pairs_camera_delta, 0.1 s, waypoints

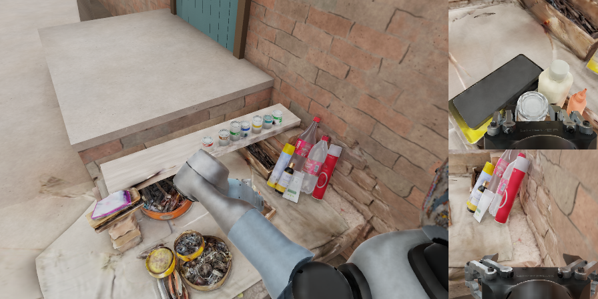R 679 282 969, -28 -11 95, 94 -22 25, 104. L 86 229 1235, -2 12 99, 100 -3 2, 50. Camera 1099, 1 -72 -69

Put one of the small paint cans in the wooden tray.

L: position x=-1 y=-1 z=+0 rotation rx=+0.1 ry=+0.0 rz=-0.2 grip=+6
